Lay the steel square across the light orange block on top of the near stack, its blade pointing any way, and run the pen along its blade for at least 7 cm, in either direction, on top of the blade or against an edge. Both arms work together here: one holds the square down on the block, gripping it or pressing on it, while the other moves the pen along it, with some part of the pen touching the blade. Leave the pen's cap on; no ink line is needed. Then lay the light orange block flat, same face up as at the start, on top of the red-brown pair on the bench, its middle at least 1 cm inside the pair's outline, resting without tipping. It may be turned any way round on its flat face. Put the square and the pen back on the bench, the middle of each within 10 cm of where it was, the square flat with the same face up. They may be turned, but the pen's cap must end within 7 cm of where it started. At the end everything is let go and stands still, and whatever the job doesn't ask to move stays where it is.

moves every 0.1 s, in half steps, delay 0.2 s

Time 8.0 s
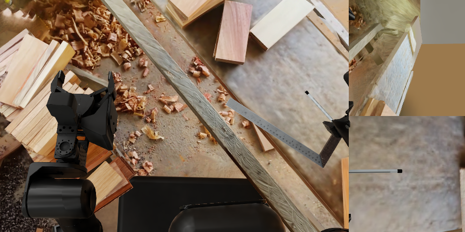C579 R604735299478593528578500562105e649668217 L449709321505527596600498496105e450740208

hold
R496506502500500500460
R495512507500500500460
R491520507498498500460
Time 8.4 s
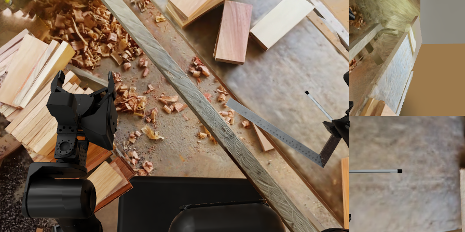C579 R604735299478593528578500562102e649668217 L449709321505527596600498496105e450740208

R491526509498500500465
R493528507500500500478
R494528503498500500488
R498528500
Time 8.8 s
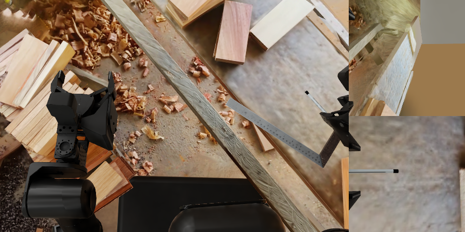C579 R602739301478593529578499563052e649667220 L449709321505527596600498496105e450740208

R500528500
R502520498
R502518498
R502518500
